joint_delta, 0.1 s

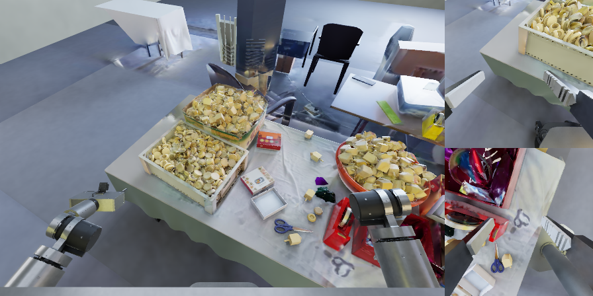R joints 111 -104 87 84 -29 -110 -82, 302 -491 203, -5 -28 -96, -99 16 1, 63. L joints -80 -92 106 -98 23 43 -24, 508 429 206, 74 1 -67, 0 -100 -2, 78. Torso joints 141. Base. Camera 80 -1 940, 66 1 -75, 0 -100 -1

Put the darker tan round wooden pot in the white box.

R500500500500500500500499 B510498510
